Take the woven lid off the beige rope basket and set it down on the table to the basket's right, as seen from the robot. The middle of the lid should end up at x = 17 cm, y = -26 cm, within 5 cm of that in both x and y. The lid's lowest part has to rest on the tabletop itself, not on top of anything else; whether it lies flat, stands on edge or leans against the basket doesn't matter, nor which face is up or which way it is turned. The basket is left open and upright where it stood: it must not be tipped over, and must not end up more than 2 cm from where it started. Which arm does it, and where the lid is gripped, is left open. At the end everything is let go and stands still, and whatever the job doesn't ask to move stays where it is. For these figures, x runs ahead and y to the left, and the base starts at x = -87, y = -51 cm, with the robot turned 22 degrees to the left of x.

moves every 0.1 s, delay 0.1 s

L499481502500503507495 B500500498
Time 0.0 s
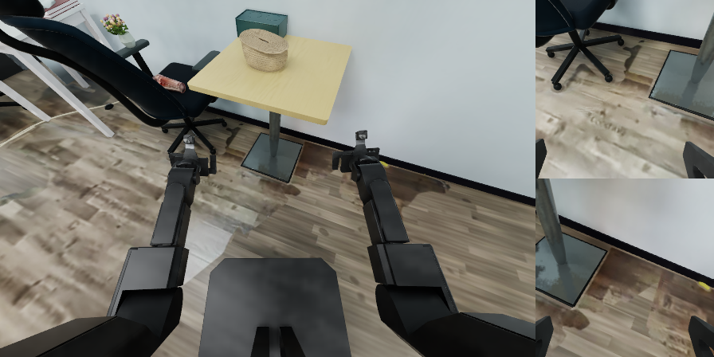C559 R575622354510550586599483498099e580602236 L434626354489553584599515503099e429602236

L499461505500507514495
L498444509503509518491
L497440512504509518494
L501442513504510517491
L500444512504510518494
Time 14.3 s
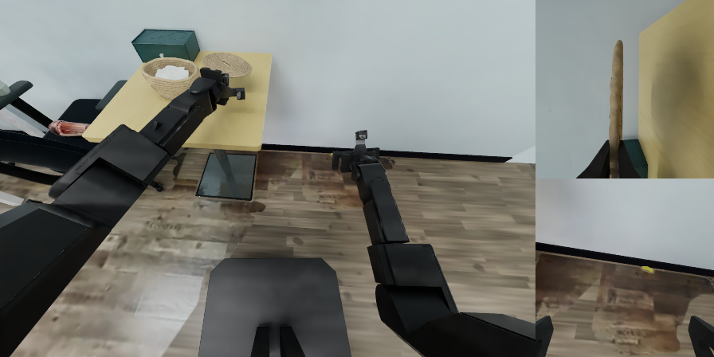C560 R576626353509550586599483499099e582606235 L465583401527513595495599488005e415569288

L510526499493501501495
L513522499495502500495
L512520499497501499495
L511519499
L511520498497501500495
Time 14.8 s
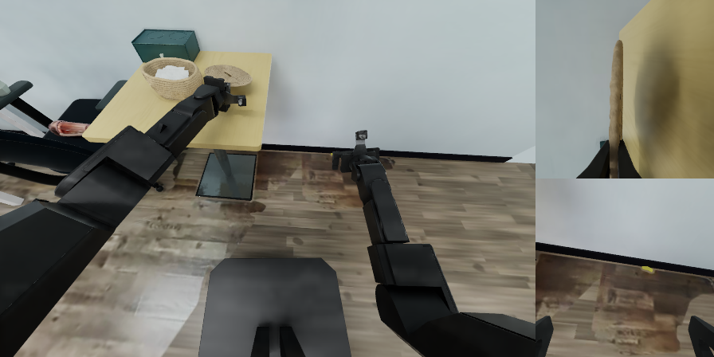C560 R576626353509550586599483499099e582606235 L465590402527519595494598482005e417570288

L510522497496501500495
L511522496496502500495
L511521496497502500495
L511518497497501500495
L511516496497501500495
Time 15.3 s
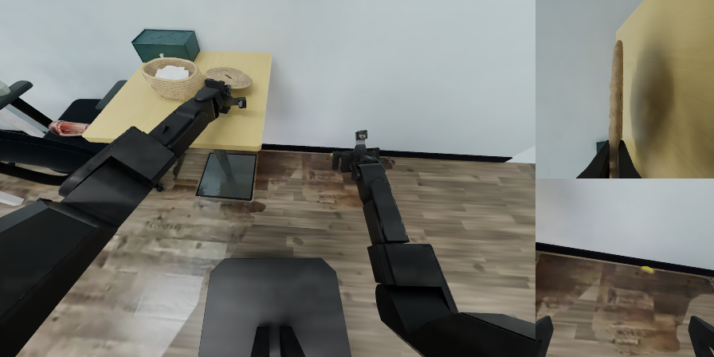C560 R576626353509550586599483499099e582606235 L465593403527519594494598482005e418570289

L512514496497501500495
L512513496
L512512496
L513512496498502500495
L510509497
L503507498
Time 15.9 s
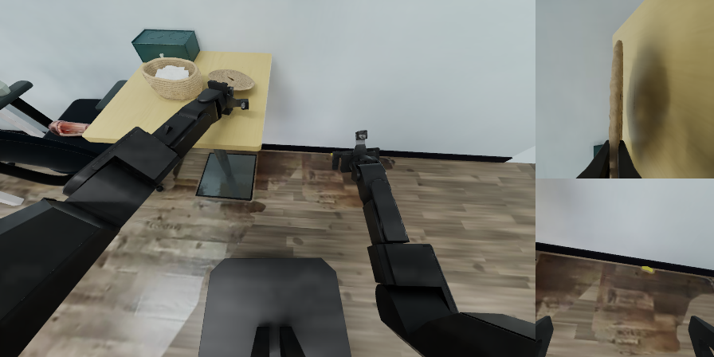C560 R576626353509550586599483499099e582606235 L468594402528521594493598481005e419570289

L500505499
L500503499
hold
hold
hold
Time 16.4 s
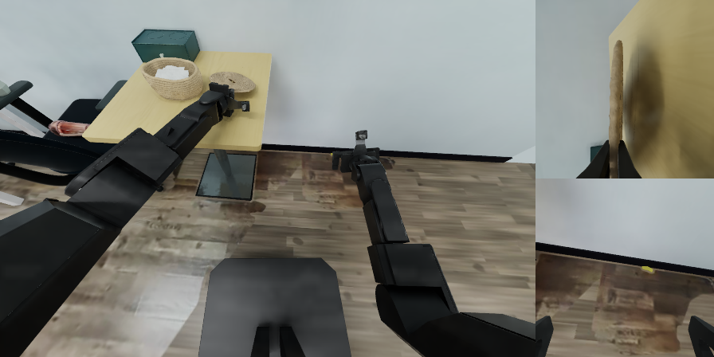C560 R576626353509550586599483499099e582606235 L468596402527522594493598480005e420571289

hold
L501502501492500502514
L501504502484500505513
L501502504482500506522
L501491510485500505513
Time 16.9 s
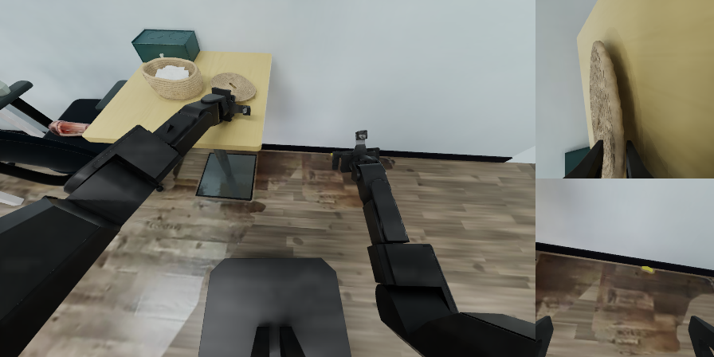C560 R576626353509550586599483499099e582606235 L468604400526540588488592462019e420569291

L501489511486500505516
L500498507484500505510
L494498491489499504506
L490492482496499502500
L493491483
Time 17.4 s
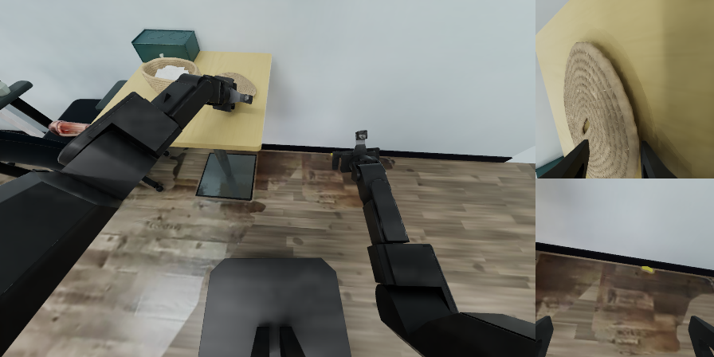C560 R576626353509550586599483499099e582606235 L469602400522562575481579441037e422559298

L484481477
L481464470
L486462482504500499500
L493476497505500499500
L496492501
